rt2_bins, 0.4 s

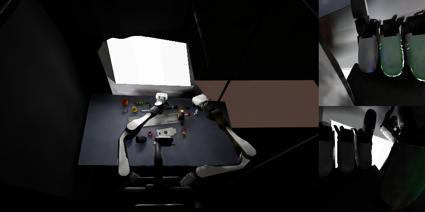R 506 -250 187, 2 49 -87, -98 -17 -11, 43, tips 29 107 71, 31 39 76, 19 75 5, 35 73 -7, 50 72 -24. L 618 -26 53, 6 -57 -82, 99 11 -1, 41, tips 38 -111 66, 38 -45 70, 19 -76 8, 34 -74 -5, 46 -74 -24. Camera -182 24 1294, 54 -1 -84, 0 -100 1

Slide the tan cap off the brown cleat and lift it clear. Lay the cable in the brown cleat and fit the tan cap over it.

0 138 159 116 150 108 130 152 128 127 128 128 128 128 128 128 128 128 128 128 128 128 128 128 126 123 124 127 131 152 128 128 128 128 128 128 128 128 128 128 128 128 128 128 128
